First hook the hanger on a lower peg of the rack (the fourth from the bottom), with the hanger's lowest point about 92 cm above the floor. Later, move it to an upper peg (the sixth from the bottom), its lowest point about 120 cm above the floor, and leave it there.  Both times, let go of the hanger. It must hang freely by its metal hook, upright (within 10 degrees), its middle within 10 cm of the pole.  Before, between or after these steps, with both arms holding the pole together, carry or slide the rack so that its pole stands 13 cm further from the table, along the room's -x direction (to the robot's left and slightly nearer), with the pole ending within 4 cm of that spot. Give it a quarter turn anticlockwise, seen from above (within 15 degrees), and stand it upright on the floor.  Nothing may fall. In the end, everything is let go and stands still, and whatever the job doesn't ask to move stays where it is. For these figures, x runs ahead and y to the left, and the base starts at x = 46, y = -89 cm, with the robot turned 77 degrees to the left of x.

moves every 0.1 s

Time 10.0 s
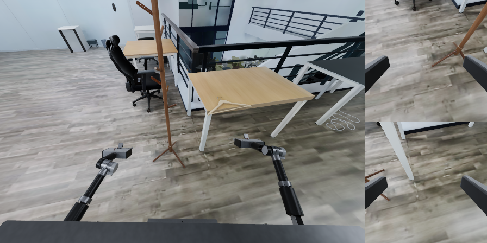C545 R608691389501569573600501497081e610652246 L395701379499567574600504498082e389654233 E500543

B500500502 E500436
L502503498 E500436
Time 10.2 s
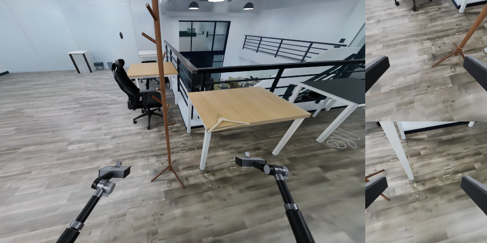C538 R607696390502569573600501496081e609657247 L394705381499567574600504498082e388659236 E500536

R498501499 L502503498 E500476
L501502498
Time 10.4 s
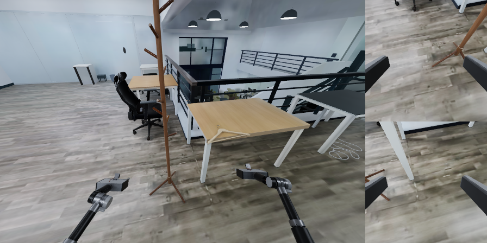C533 R604697393501569573600501497081e607658250 L391707382498567574600504499082e386660237 E500532

hold
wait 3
R495495500501501500500 L507491501501503499500
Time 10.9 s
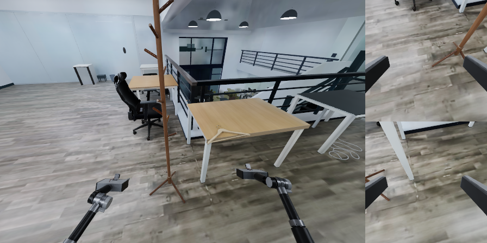C533 R604697393501569573600502497081e607658250 L391707382498567574600504499082e386660237 E500532

R489491499 L514481503502505498500
R483487498503501500500 L521469505504508497500
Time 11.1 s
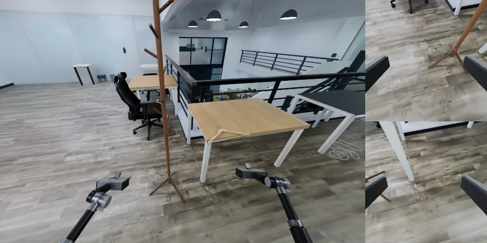C533 R602694393502567574600501496081e605659249 L395701382504566575600501494082e383660237 E500532

R481484498504502499500 L527463506504511496500
R476481497504502499500 L531456507505513495500
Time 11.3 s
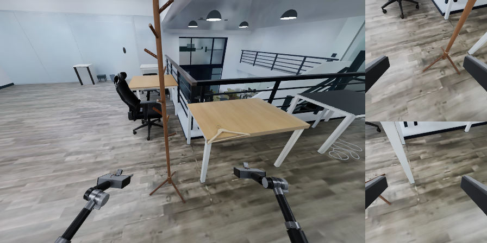C533 R598691393504565576600501494081e601659248 L402693383513563577599497485082e378659238 E500532

R472477498504502500500 L534450508506513495500
R470476497504502499500 L535449508506513495500
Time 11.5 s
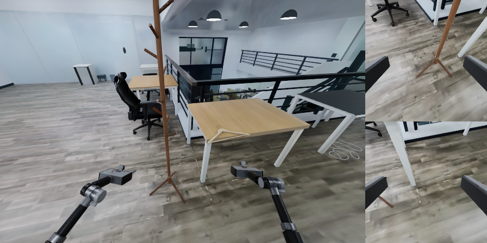C533 R592686392506563578600500492081e596660247 L409683385523559577597494475082e372657241 E500532

R470475497505503499500 L534450508506514495500
R470476497505503500500 L534450508506514495500
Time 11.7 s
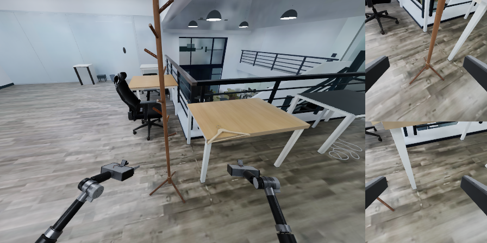C533 R588682392508560579599499490081e591660246 L415675386531555577594492467082e368656245 E500532

R469476496505502500500 L533450509506513496500
R469474496505502499500 L535449508506514495500
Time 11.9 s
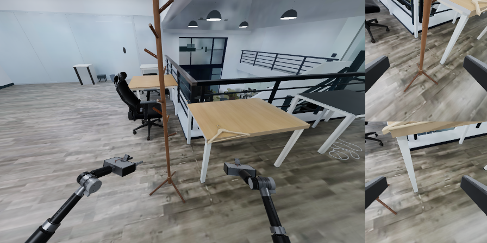C533 R581676391510557581599499488081e585660245 L423664388541551576590490458082e363653251 E500532

R468475497504503499500 L535448508506514495500
R468475497505503500500 L534449508506513495500
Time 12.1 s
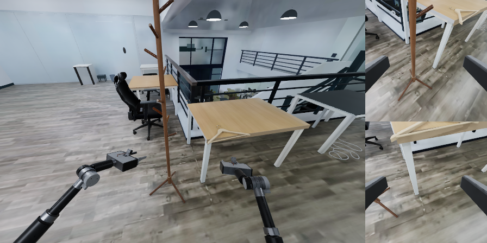C533 R574670390513554583599499485081e577659244 L433651389553545572583488446082e358649259 E500532

R468475497505502500500 L534449509506513495500
R469474496505502499500 L535448509507514495500e481476540
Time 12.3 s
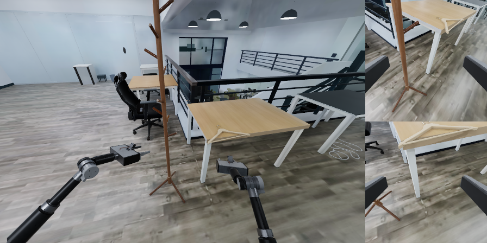C533 R567665390515551585599498483081e571658243 L441640391563539567576487437082e355645267 E500532

R468474497505502499500e485497501 L535448508507514495500e483474540
R469475497505503499500e491498505 L534451507505513495500
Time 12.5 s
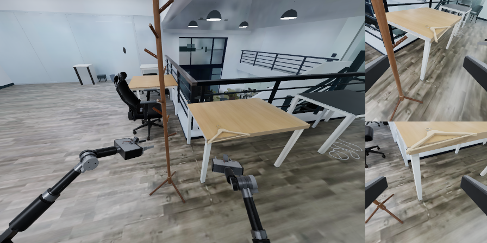C533 R560660389517548586598499481081e567657243 L449629392571534562568487428082e352639276 E500532

R469474497505502499500 L533449509506513495500
R469474497505502499500 L534448509507514495500
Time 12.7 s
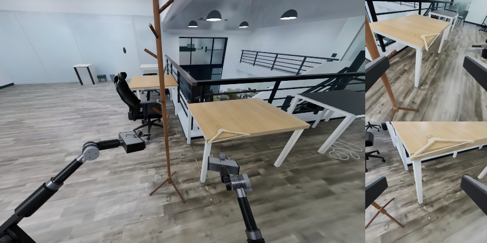C533 R556656388519545587598498479081e565656244 L454621393577529557562487423082e351635282 E500532

R468474497505503500500e491496509 L535448508506513495500
R468474497505502500500e498498514 L535448508506513495500
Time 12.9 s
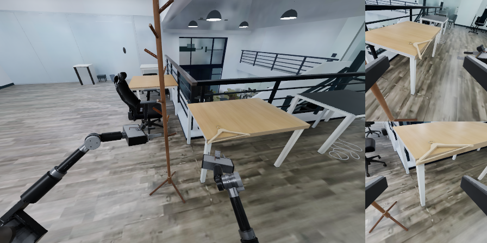C533 R547648388521541589597499477081e562655246 L463608395585523548552489415082e353629292 E500532

R469472498505501498500 L534448508506513494500
R470474497505503499500 L535447508506514494500
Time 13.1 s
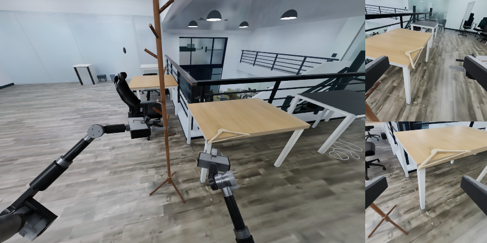C533 R542643387524537590597499474081e560654248 L471598396590517540541491409082e357624300 E500532

R467474497505503500500e495495519 L536447508506514494500
R470475497504502499500e503497526 L535447508506513494500
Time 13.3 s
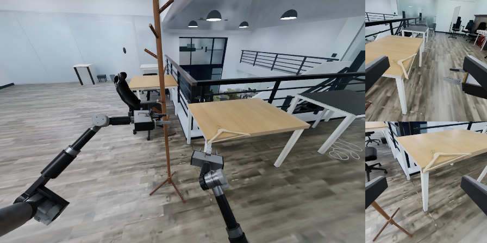C533 R535638386526535590596500472081e558653251 L479588397595512530531493405082e364619308 E500532

R470471498506501498500 L535447507506513494500
R473476498505502499500 L534448507506513495500
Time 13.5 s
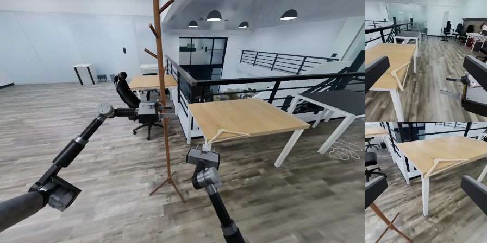C533 R530633386528531591596499470081e557651255 L486577398598507521521496402082e372614315 E500532

R475480497504502499500e498493524 L533451507505512495500
R479482498503501499500e506495529 L527460504504510495500e539475522
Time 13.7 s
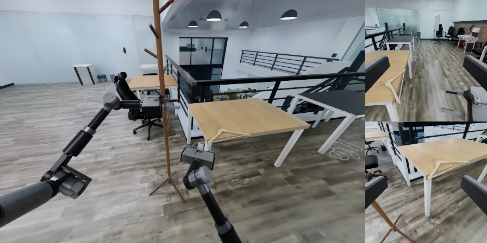C533 R524629385530528591595500469081e555650259 L493568400599504512513499401082e381607321 E500532

R482482500504501498500 L521467504504508496500e533478517
R491491500 L512481502502504498500
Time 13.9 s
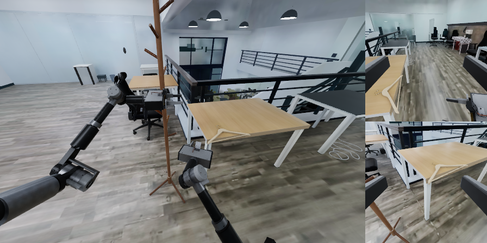C533 R522626385531526591595499468081e555649263 L497562400600501507507501400082e387604324 E500532

R496497500e503499507 L504492500
Re506500506
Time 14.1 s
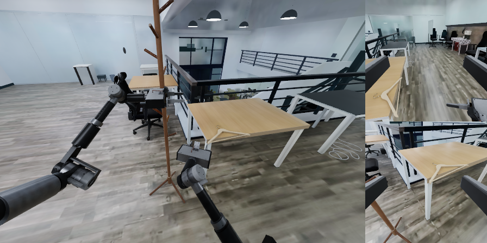C533 R521626385531526591595500468081e556649264 L498561400600500507507502400082e388603324 E500532

hold
hold
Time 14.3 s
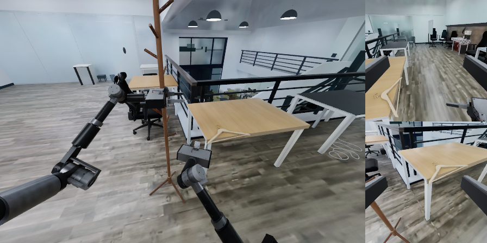C533 R521626385531526591595500468081e556649264 L498561400600500507507501400082e388603324 E500532

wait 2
B505501503
B510502506
B515503508
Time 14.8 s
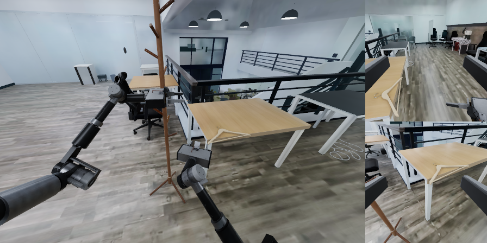C533 R521626386531526591595500468081e556649265 L497561400600500507507501400082e387603325 E500532

B518504510
B519505510
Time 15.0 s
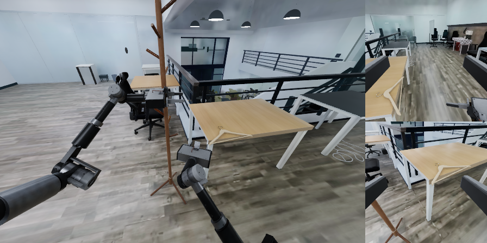C533 R526623388531526592595500468081e562646267 L502558402600500507507501400082e393600326 E500532

B519505510
B519505510
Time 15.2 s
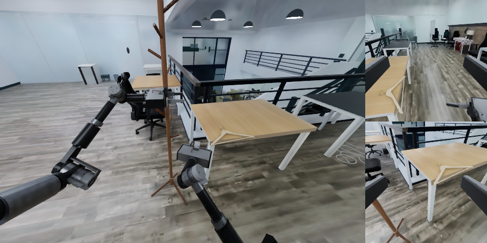C533 R524623384532526591594500467081e557646262 L500558399600500506506501400082e390601324 E500532

B519505510
B519505511
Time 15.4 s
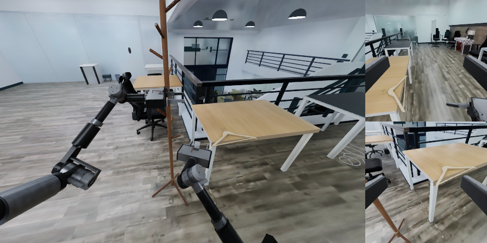C533 R521622386531526592595500468081e556646265 L497558401600500507507501400082e387600325 E500532

B519505511
B519504511
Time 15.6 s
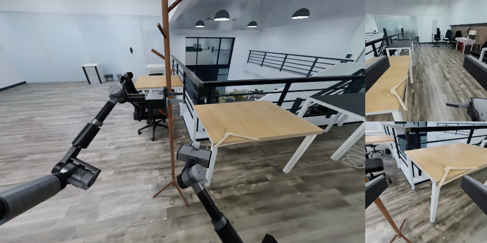C533 R527622382531526592595500468081e562645261 L503557397600500507507501400082e393599321 E500532

B520504511
B520504510
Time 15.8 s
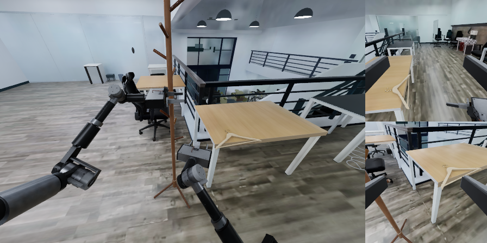C533 R527625382532526591595500467081e561648261 L503560396600500506506501400082e393602322 E500532

B520505511
B519505511
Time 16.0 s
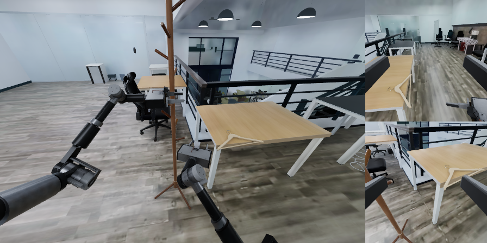C533 R524624382531526591595500468081e559648261 L500559397600500507507501400082e390602321 E500532

B519505511
B519505511
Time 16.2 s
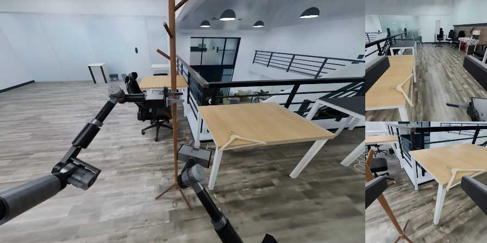C533 R529622382532526591594500467081e563646261 L505558397600500506506501400082e395600322 E500532

B519505510
B520505510
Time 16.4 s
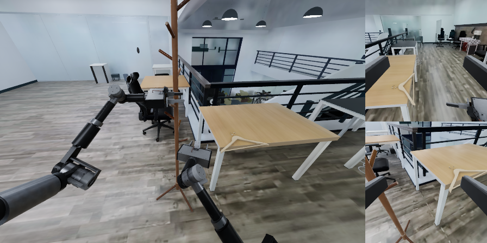C533 R524622387531526592595500468081e559645266 L500557401600500507507501400082e390599325 E500532

B520505510
B520504511
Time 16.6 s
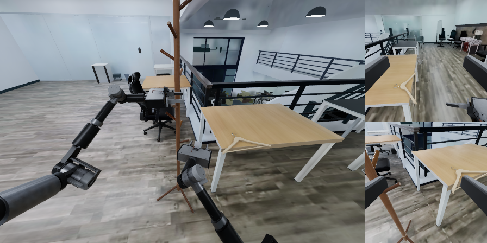C533 R525625383531526592595500468081e560648262 L501560398600500508508501400082e391602321 E500532

B519504511
B519504511
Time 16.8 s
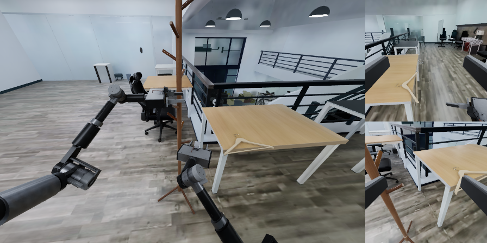C533 R526625384531526591595500468081e560648263 L502560399600500507507501400082e392602323 E500532

B519505511
B519505510
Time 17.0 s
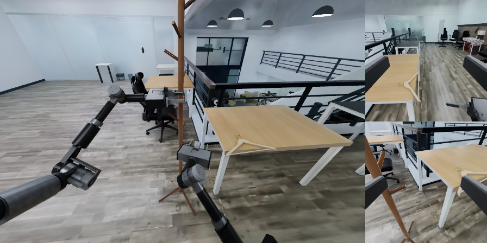C533 R524627381531526591595500468081e559650260 L500562396600500507507501400082e390604320 E500532

B520505510
B520505511
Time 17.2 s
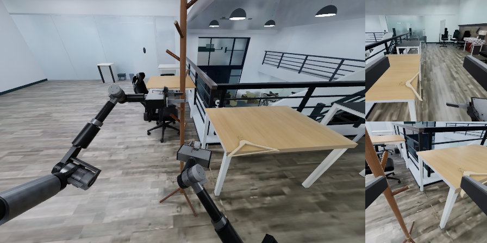C532 R525624384531526591595500468081e560647263 L502559398600500507507501400082e392602323 E500532

B520505511
B519505511
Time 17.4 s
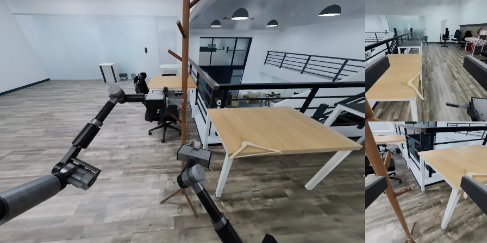C532 R527623382530526592595500469081e563646261 L503558396600500508508501400082e394600320 E500532

B519504511
B519504510
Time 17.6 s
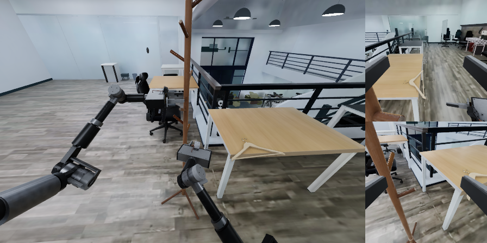C533 R528627385531526591595500468081e562650264 L504562399600500507507501400082e394604324 E500532

B519504511
B520505510
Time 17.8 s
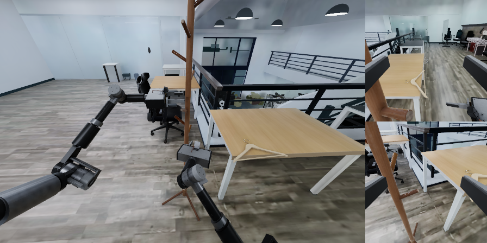C533 R526624385531526591595500468081e561647264 L502559400600500507507501400082e392601324 E500532

B520505511
B520505511
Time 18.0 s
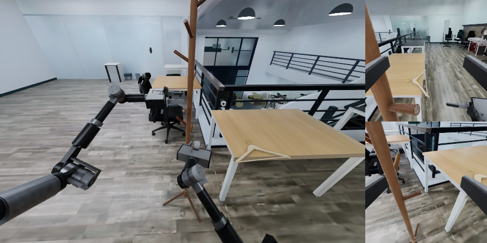C533 R527630383532526591595500467081e561653262 L503565397600500506506501400082e393607323 E500532

B519505511
B519504511
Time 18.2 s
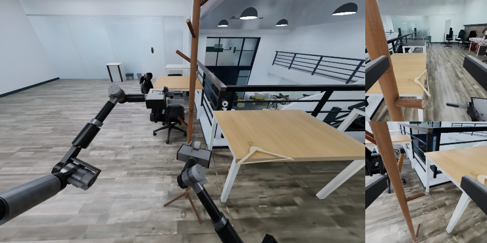C532 R522624380531526592595500468081e557647259 L498559394600500507507501400082e389601319 E500532

B519504511
B519504511
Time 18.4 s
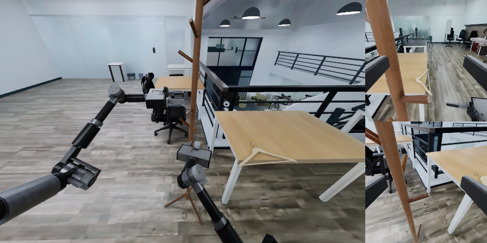C533 R525623386531526592595500468081e561647265 L501559400600500507507501400082e392601324 E500532

B520505510
B520505510
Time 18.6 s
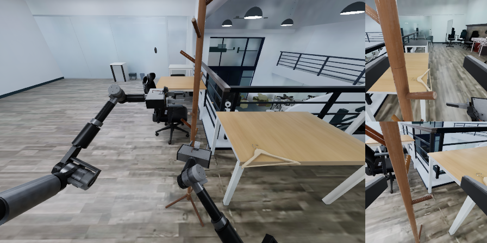C533 R525623384531526591595500468081e560646263 L501558398600500507507501400082e391600323 E500532

B520505510
B519505511
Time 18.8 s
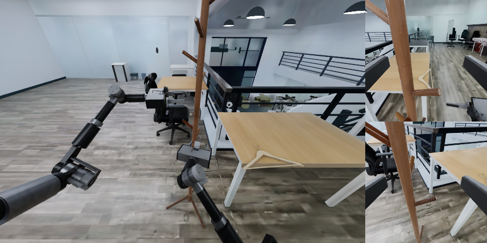C533 R523626382532526591594500467081e556649261 L499561397600500506506501400082e389603323 E500532

B519504511
B519504511
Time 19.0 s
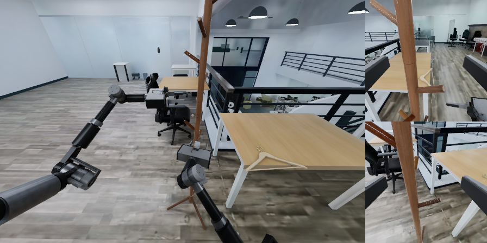C533 R523626386531526592595500468081e558649265 L499561400600500507507501400082e389603324 E500532

B519504511
B520504510
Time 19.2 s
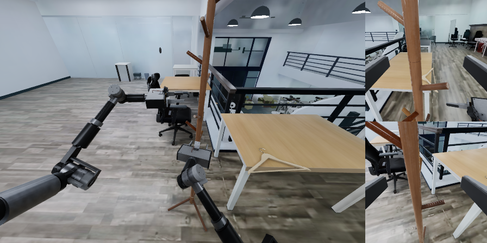C533 R524623386531526591595500467081e558646265 L500558401600500507506501400082e390601326 E500532

B520505510
B520505510
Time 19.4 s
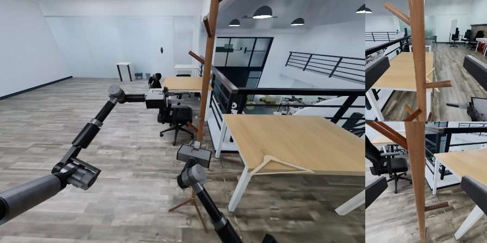C532 R527621383531526592595500468081e562645262 L503557397600500507507501400082e393599322 E500532

B515504508
B510502505
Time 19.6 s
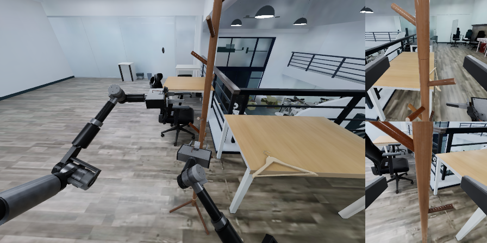C533 R526624383532526591594500467081e560648261 L502560397600500506506501400082e392602323 E500532

B505501503
hold
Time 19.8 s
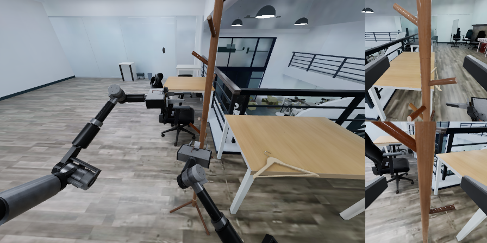C533 R526624383532526591595500467081e560648261 L502560397600500506506501400082e392602323 E500532

hold
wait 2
R503503509 L514500502
